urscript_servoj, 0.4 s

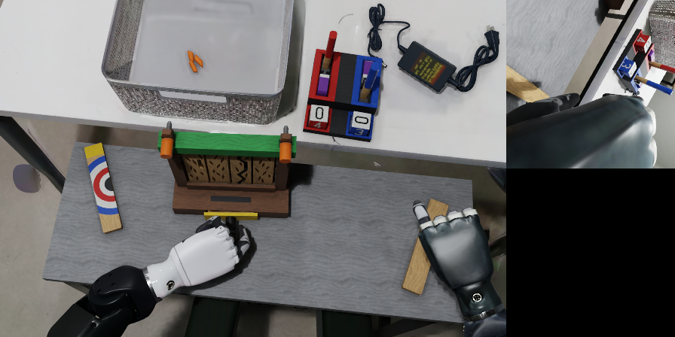R joints -6 -39 28 -27 -78 13 5, 410 -183 68, 66 34 -67, 49 47 73, 27, tips -29 86 167, -31 136 176, -32 98 117, -51 101 113, -69 103 108. L joints -11 27 -35 3 119 -7 29, 390 107 -43, 80 -20 -56, 1 -94 35, 28, tips -12 97 168, -14 144 178, 0 104 118, 20 108 119, 38 109 119. Camera 150 50 875, 36 3 -93, 8 -100 0
servoj([-0.0970, -0.6797, 0.4869, -0.4781, -1.3659, 0.2241, 0.0925]) # right
rq_move(184) # right
set_thumb([-0.029, 0.086, 0.167]) # right
set_index([-0.031, 0.136, 0.176]) # right
set_middle([-0.032, 0.098, 0.117]) # right
set_ring([-0.051, 0.101, 0.113]) # right
set_little([-0.069, 0.103, 0.108]) # right
servoj([-0.1972, 0.4788, -0.6168, 0.0579, 2.0790, -0.1166, 0.5105]) # left
rq_move(179) # left
set_thumb([-0.012, 0.097, 0.168]) # left
set_index([-0.014, 0.144, 0.178]) # left
set_middle([0.000, 0.104, 0.118]) # left
set_ring([0.020, 0.108, 0.119]) # left
set_little([0.038, 0.109, 0.119]) # left

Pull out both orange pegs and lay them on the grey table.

servoj([-0.4115, -0.6071, 0.6546, -0.6306, -1.7007, -0.0931, 0.4406]) # right
rq_move(169) # right
set_index([-0.031, 0.135, 0.176]) # right
servoj([-0.2717, 0.7030, -0.6052, -0.2624, 1.9362, -0.2557, 0.2333]) # left
rq_move(163) # left
set_thumb([-0.012, 0.098, 0.168]) # left
set_index([-0.014, 0.143, 0.178]) # left
